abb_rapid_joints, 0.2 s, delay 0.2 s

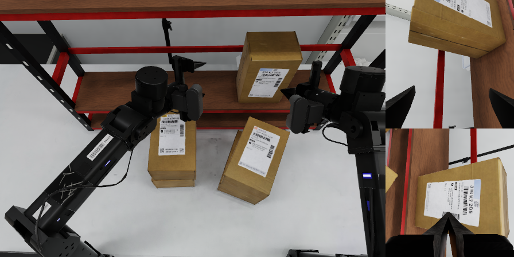R joints 0 86 104 -53 -26 -93, 417 -235 305, 71 45 -54, 59 2 81, 0. L joints -30 102 101 -16 11 76, 453 -17 304, 69 -65 -32, -44 -2 -90, 87. Camera 66 -15 795, 45 3 -89, 1 -100 -3
T_ROB_R: MoveAbsJ [-0.2,86.4,104.5,-52.7,-26.3,-92.8], vmax, fine, tool0;
T_ROB_R: g_MoveTo 0.0;
T_ROB_L: MoveAbsJ [-30.5,102.4,100.7,-16.3,10.6,75.6], vmax, fine, tool0;
T_ROB_L: g_MoveTo 86.7;

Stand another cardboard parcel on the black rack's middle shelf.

T_ROB_R: MoveAbsJ [10.5,85.9,103.0,-56.2,-16.6,-84.3], vmax, fine, tool0;
T_ROB_L: MoveAbsJ [-24.9,97.0,98.2,-29.7,19.8,71.8], vmax, fine, tool0;
T_ROB_L: g_MoveTo 87.8;
